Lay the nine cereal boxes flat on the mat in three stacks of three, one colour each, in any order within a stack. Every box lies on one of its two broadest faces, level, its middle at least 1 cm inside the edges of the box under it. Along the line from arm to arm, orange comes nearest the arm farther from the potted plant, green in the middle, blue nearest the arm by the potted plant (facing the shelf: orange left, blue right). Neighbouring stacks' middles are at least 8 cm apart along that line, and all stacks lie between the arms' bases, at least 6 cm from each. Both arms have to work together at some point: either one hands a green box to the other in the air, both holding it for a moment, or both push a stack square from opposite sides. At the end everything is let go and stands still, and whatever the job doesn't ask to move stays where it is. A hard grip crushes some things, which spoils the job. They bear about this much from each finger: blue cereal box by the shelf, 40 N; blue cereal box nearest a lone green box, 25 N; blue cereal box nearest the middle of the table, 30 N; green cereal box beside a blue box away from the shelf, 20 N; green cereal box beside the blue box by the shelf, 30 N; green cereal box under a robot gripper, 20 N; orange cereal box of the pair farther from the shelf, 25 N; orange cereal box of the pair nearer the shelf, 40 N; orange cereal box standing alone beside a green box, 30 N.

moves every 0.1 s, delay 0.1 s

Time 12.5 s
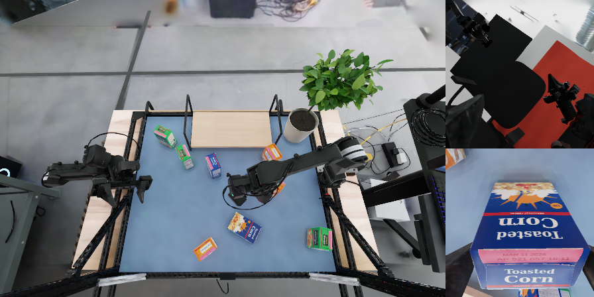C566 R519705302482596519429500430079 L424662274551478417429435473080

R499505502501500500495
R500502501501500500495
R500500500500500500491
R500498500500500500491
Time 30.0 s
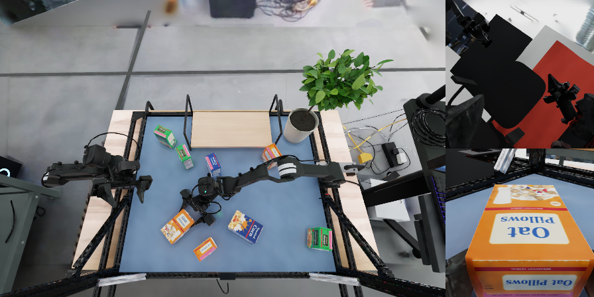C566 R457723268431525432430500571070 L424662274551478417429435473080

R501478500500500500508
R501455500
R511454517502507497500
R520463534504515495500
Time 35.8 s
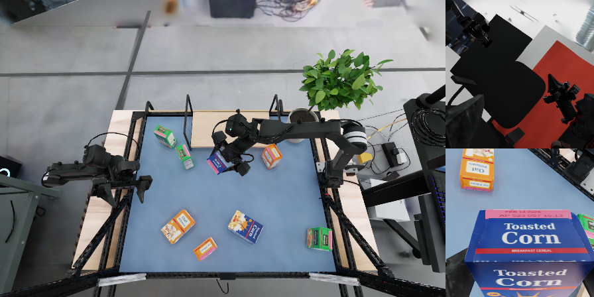C566 R492683317431565466437471572071 L424662274551478417429435473080

R501495498503498500500
hold
hold
hold
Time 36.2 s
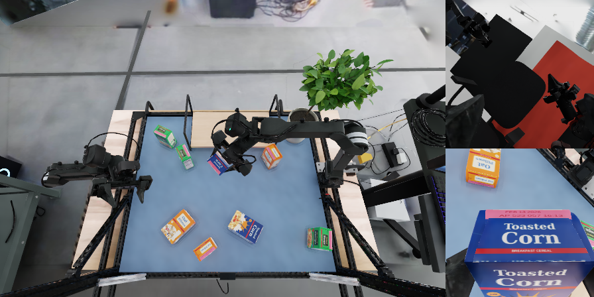C566 R492680316433567468434467568071 L424662274551478417429435473080

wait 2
R500501494502498499500
R503507481508494497500
R507514463516487496500
R513521449523480494500
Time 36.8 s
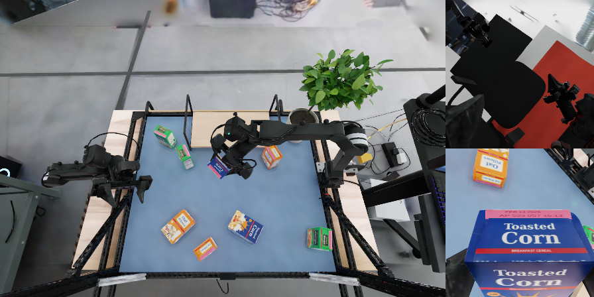C566 R493682310437571468429464561071 L424662274551478417429435473080

R520524440529474493500
R529524436533469493500
R537521437537464493500
R542517441538461494500
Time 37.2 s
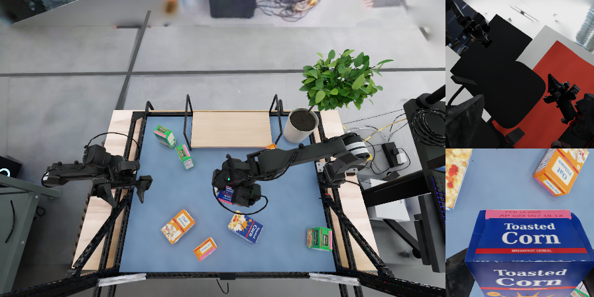C566 R502691286455587480411457512071 L424662274551478417429435473080

R543512450537461496500
R540508459534464498500
R535503467529468499500
R527500477523475499500
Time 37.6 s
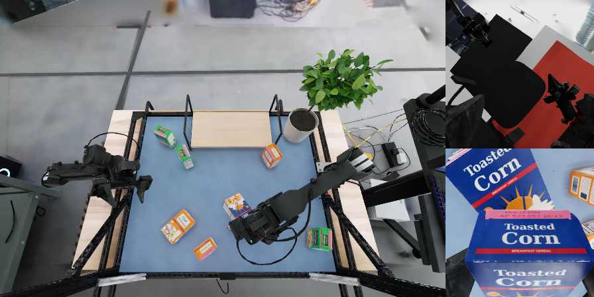C566 R519695265465594503421473446071 L424662274551478417429435473080

R516499488514485499500
R505499496506494500500
hold
hold
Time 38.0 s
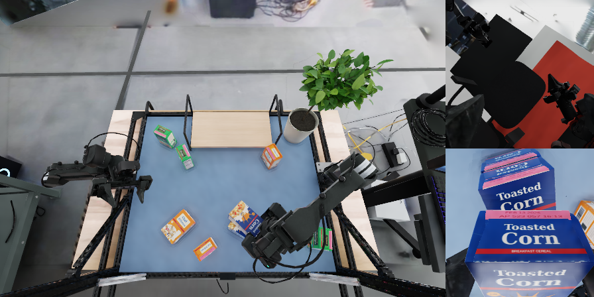C566 R525695261465593512432484428070 L424662274551478417429435473080

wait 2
R502505497506494500500
R504509494511488499500
R504511493513485498500
R504510492513485498500
